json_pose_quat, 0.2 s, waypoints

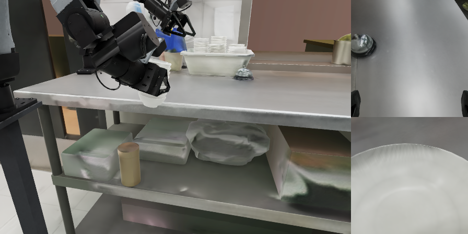R 365 -235 419, 43 77 -47, 83 -54 -13, 72. L 464 72 538, 75 -32 -57, -39 -92 0, 98. Camera 422 -825 557, 0 93 -37, 100 0 0
{"right": {"position": [0.365, -0.235, 0.419], "rotation": [0.291, -0.769, -0.378, -0.425], "gripper": 0.072}, "left": {"position": [0.464, 0.072, 0.538], "rotation": [0.091, 0.868, -0.179, 0.454], "gripper": 0.098}}

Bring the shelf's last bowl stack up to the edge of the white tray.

{"right": {"position": [0.385, -0.161, 0.470], "rotation": [0.365, -0.654, -0.509, -0.423], "gripper": 0.031}, "left": {"position": [0.422, 0.033, 0.537], "rotation": [0.169, 0.820, -0.341, 0.428]}}
